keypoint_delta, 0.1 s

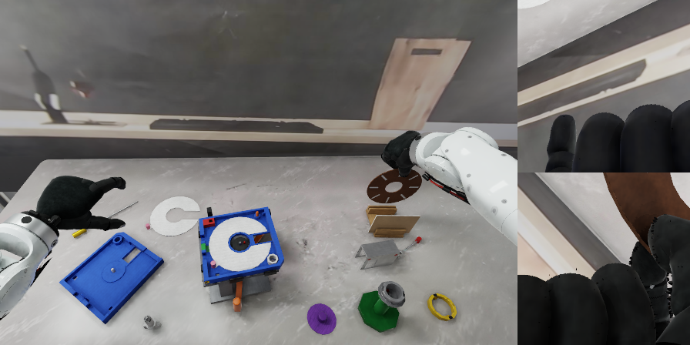R 378 526 547, 1 100 0, 0 0 -100, 0, tips 12 -142 177, 15 -144 174, 2 -129 114, 45 -151 89, 21 -128 75. L -322 486 391, 36 85 38, -16 -34 92, 69, tips -51 114 210, -45 193 197, -16 130 115, -2 131 104, 11 127 97. Camera 711, 0 70 72, 100 -1 0

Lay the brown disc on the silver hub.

R499488501499499499499500508t499500500i500499501 L500500500499498504501501496t500500500i501499500
